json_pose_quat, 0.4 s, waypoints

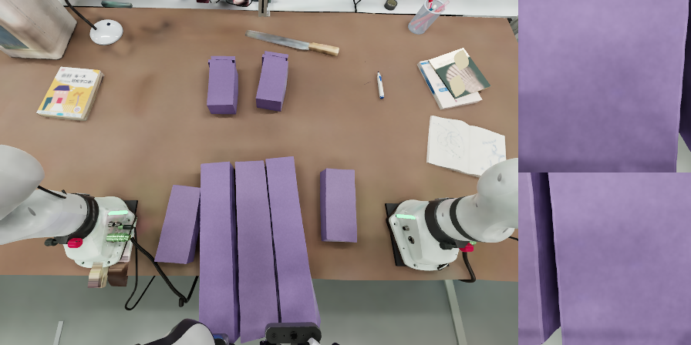R -324 -76 30, 3 -5 -100, 5 -100 5, 88. L -346 113 24, 4 -14 -99, 9 -99 14, 62. Camera -29 15 695, 28 -1 -96, 1 -100 1
{"right": {"position": [-0.324, -0.076, 0.030], "rotation": [0.025, 0.999, 0.027, 0.016], "gripper": 0.088}, "left": {"position": [-0.346, 0.113, 0.024], "rotation": [0.070, 0.996, 0.047, 0.017], "gripper": 0.062}}

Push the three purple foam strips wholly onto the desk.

{"right": {"position": [-0.242, -0.067, 0.029], "rotation": [0.027, 0.999, 0.025, 0.015], "gripper": 0.089}, "left": {"position": [-0.263, 0.122, 0.026], "rotation": [0.067, 0.996, 0.048, 0.018]}}
